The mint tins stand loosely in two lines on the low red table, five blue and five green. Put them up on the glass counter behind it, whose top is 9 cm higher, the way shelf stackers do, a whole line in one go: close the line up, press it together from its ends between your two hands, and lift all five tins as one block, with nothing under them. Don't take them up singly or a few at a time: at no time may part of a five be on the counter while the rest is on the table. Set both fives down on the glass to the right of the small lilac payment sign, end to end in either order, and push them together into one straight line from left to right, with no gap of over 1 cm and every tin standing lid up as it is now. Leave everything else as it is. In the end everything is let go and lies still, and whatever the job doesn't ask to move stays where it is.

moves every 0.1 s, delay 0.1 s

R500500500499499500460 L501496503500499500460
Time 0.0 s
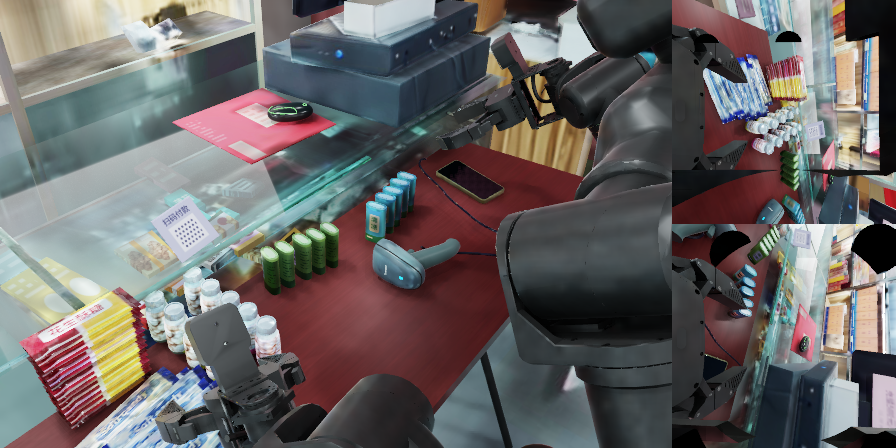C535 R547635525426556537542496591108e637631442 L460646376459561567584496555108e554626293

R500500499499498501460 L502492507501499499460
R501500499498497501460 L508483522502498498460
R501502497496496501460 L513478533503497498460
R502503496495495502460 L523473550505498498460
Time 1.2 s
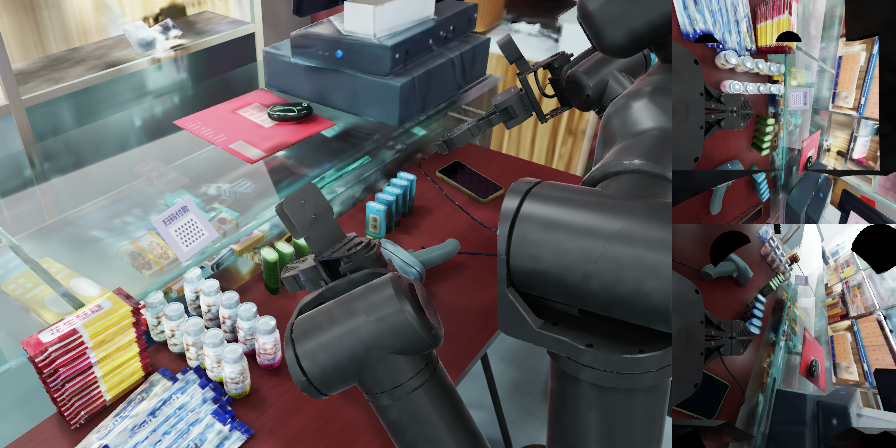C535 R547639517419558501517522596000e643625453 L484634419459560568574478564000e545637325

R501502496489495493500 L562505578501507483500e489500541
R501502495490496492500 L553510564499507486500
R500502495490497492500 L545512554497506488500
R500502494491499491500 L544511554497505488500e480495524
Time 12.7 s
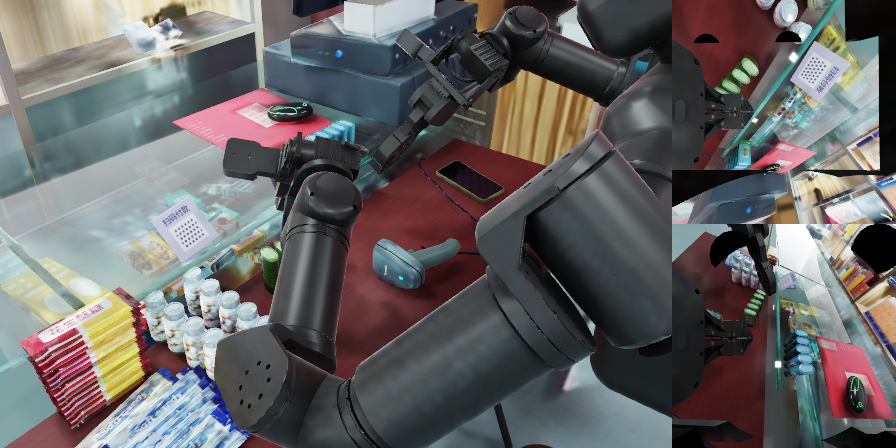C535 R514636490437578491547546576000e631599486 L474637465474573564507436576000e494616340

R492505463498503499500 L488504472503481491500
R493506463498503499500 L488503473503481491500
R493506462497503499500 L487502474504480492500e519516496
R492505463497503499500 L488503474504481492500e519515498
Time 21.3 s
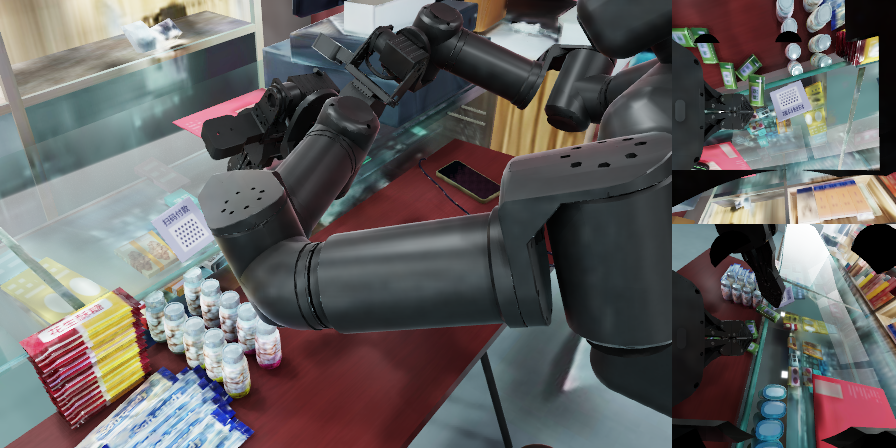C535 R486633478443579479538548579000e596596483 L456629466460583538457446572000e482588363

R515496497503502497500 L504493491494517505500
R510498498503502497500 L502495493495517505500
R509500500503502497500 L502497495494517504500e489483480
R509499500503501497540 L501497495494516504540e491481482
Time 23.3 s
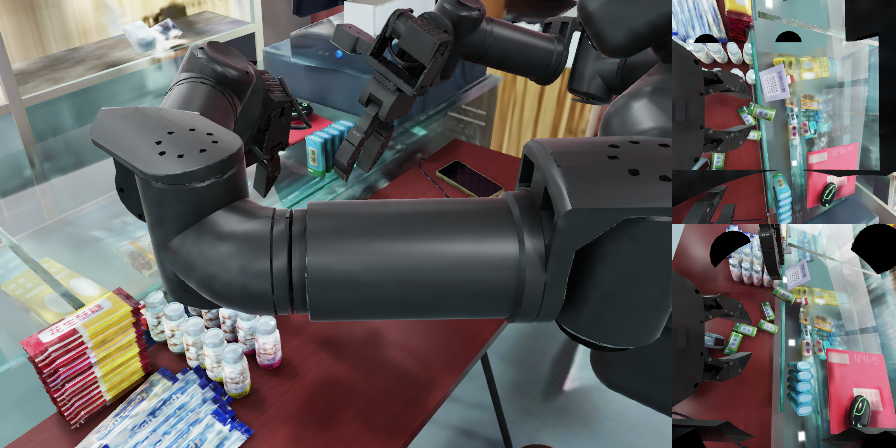C535 R504629476463593503558520579062e604587491 L462627452482592534574490567056e472564344

R508497502504502497500 L499498495494515504500e502495512
R506498500503501498500e503485506 L500498498496512503500
R505498500502501498500e503481507 L500497499497510503500
R504498504 L499497500499505501500
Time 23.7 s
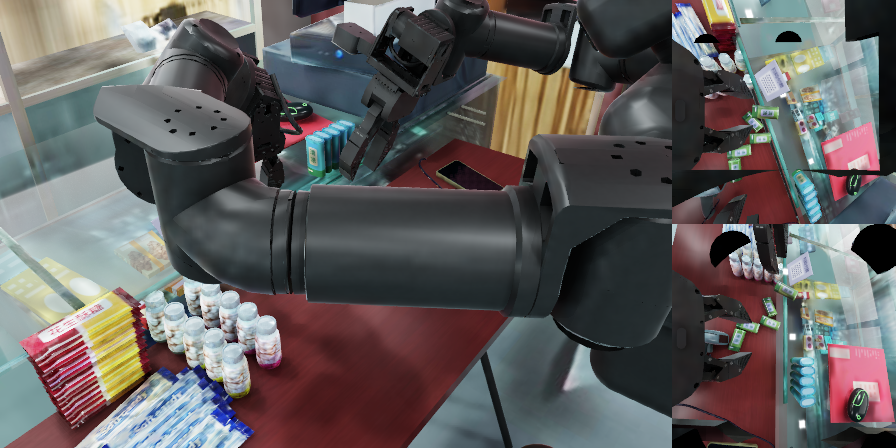C535 R506629476467594508560515578062e604583493 L462627449483594530586499550056e473561348

R502499502 L500497502
R502500501
R502499501
R501500501
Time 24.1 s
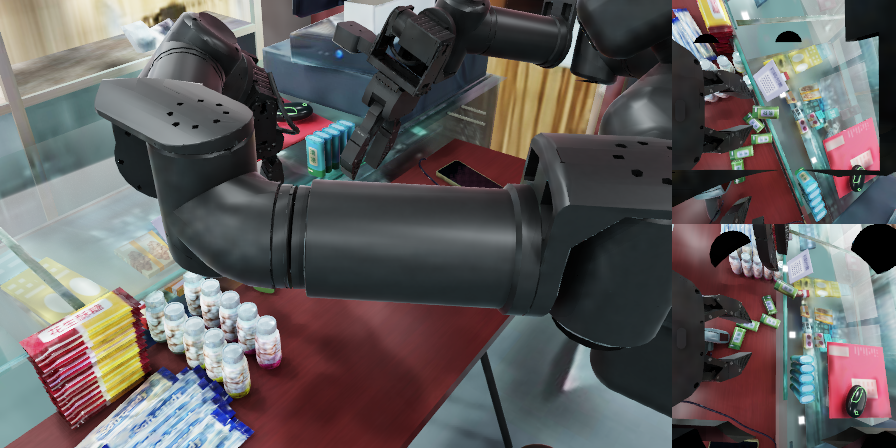C535 R507628476468594509561513578062e604580493 L462627449484594530588500548056e473560349

R501500502
hold
hold
hold
hold
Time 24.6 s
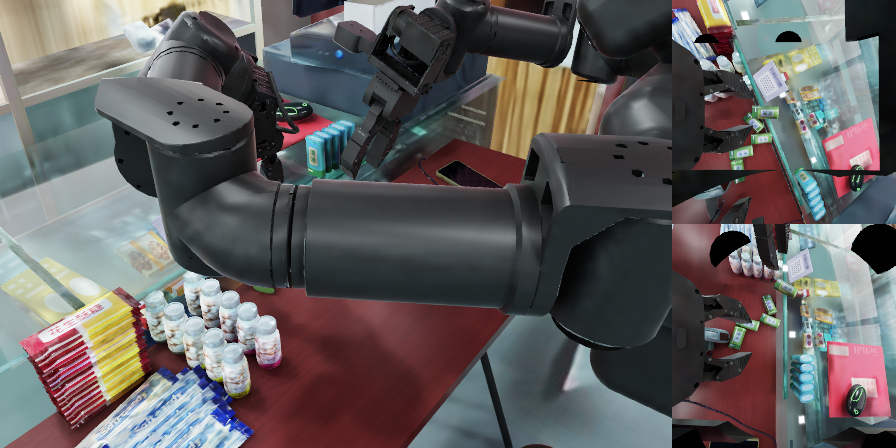C535 R507628477468594509561513578062e604580493 L462627450484594530588500548056e473561349

R497507495500502498493 L499506503
R494515490500504497493 L497512506
R490524481500505496495 L497516506
R490529478501507495500e478500492 L497517506
R489530476500507494500e475497492 L497517506
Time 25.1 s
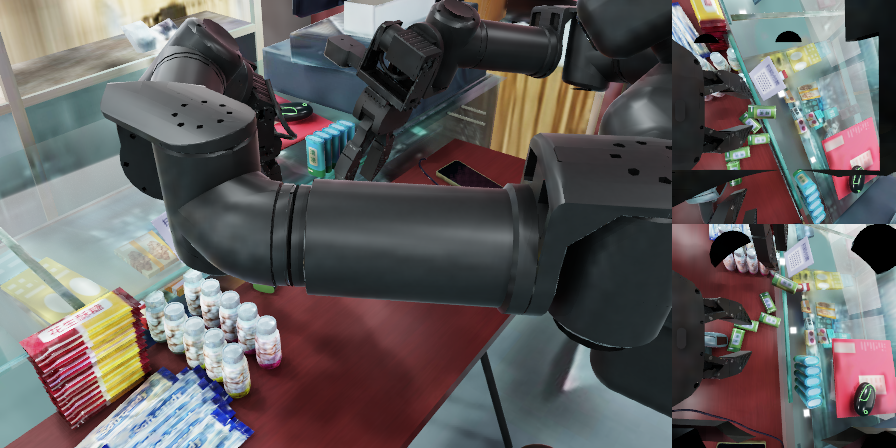C535 R504635473473595512567510573056e599583491 L461630452484594531588499548056e474562352

R489528480502507494500 L497516505
R488529480501507495500 L497514504499499500500
R489531478500507495500e474504485 L498514504
R494520486500504496500e482494493 L499510502
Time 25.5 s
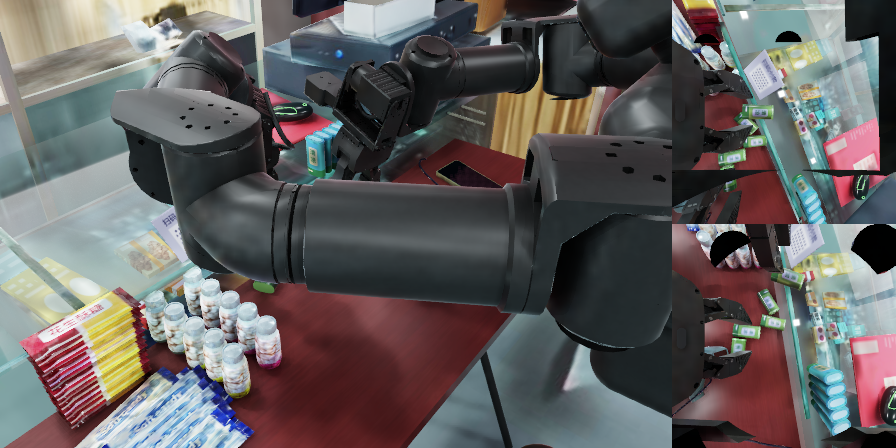C535 R500647465482597516576503565056e589584486 L459636455483594531588500548056e475564355

R494520493501502498500 L499511501
R493525498501503499500 L498512502
R496525494 L499512501
R497521497e492495497 L498511501
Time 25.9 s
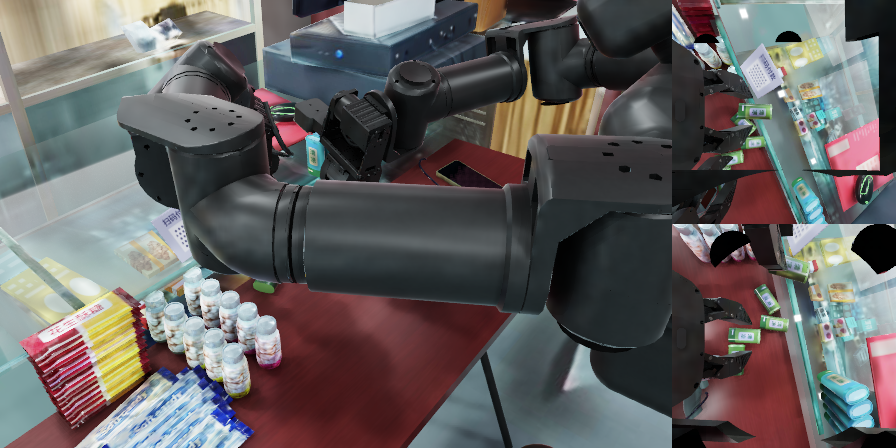C535 R497656463485597518579501562056e584584483 L459639456484594530588500548056e475565356

R497518500e493492499 L498510502
R498514504 L499510501
R498511501 L499508500
R498507499 L500506500
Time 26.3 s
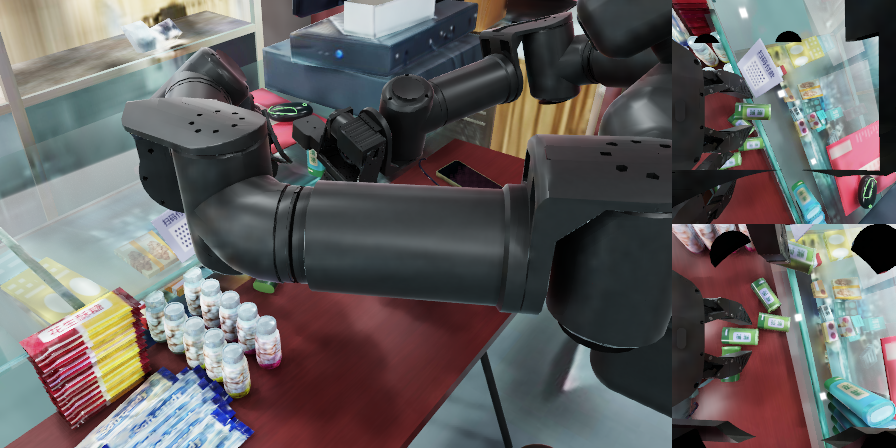C535 R496663464486597518579500561056e582583482 L458642457484594530588500548056e476567358

R499507498e495494499 L500505500
R499507498e495493499 L499506500
R499505501 L499506500
R498506500 L500506500
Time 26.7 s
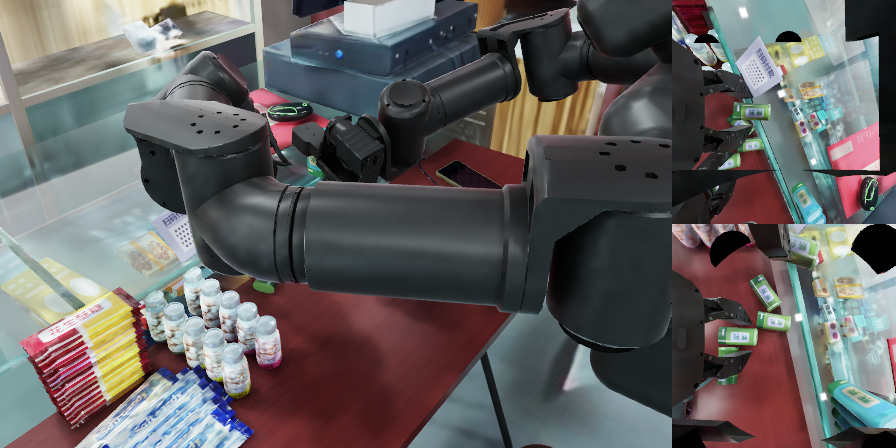C535 R496665464486597518579500562056e581582482 L458644457484594530588500548056e476567358

R498506499 L500506500
R499507498 L499506500
R499505498e495495499 L499505500
R500503497e496494499 L500503499
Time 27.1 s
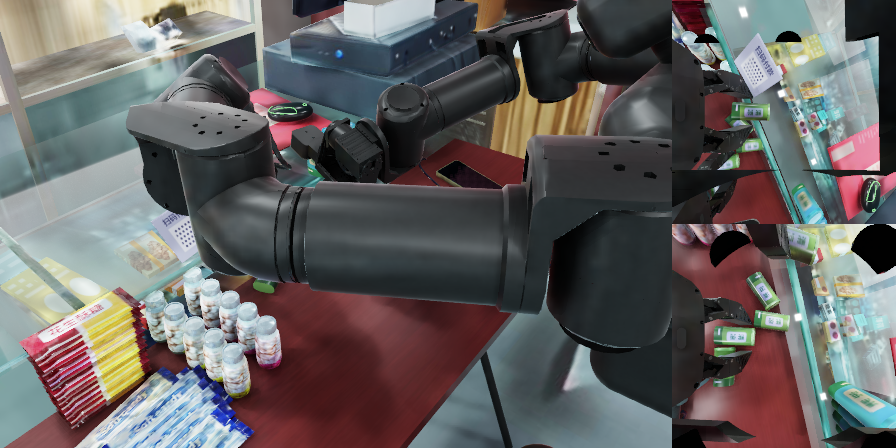C535 R496667464486597517579500561056e581582482 L458645458484594530588500548056e476568359

L500503499
R499500498500500500474 L500503499500500500474
R499500498500500500474 L501503499500500500474
R499500498500500500481 L501502498499500500481
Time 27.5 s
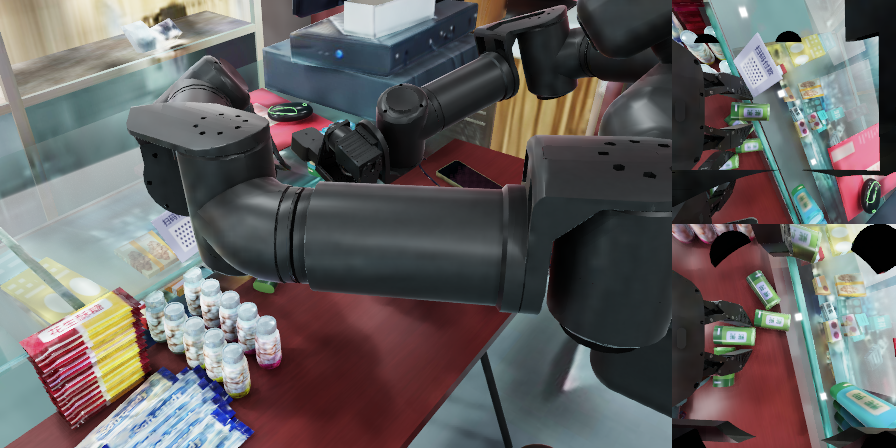C535 R496668464486597518579500561041e580581482 L458645458484594530588500548039e476568359

R499500498500500500490 L500501499499500500492
R499500499500500500490 L500501499500500500492
R500500500500500500490 L500501499500500500492e500505499
hold
